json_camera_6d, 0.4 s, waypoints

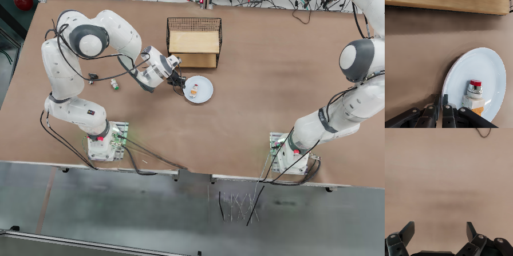R 578 -570 1021, 4 36 93, 100 -1 -4, 83. L -56 -254 1322, 48 33 81, 87 -3 -50, 4. Camera 1209, 0 -30 -95
{"right": {"position": [0.578, -0.570, 1.021], "rotation": [0.008, -0.934, 0.356, 0.999, -0.006, -0.038], "gripper": 0.083}, "left": {"position": [-0.056, -0.254, 1.322], "rotation": [0.143, -0.943, 0.301, 0.866, -0.028, -0.499], "gripper": 0.004}}

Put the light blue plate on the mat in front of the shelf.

{"right": {"position": [0.578, -0.570, 1.021], "rotation": [0.008, -0.934, 0.356, 0.999, -0.006, -0.038], "gripper": 0.083}, "left": {"position": [-0.056, -0.254, 1.322], "rotation": [0.133, -0.945, 0.299, 0.866, -0.036, -0.498], "gripper": 0.021}}
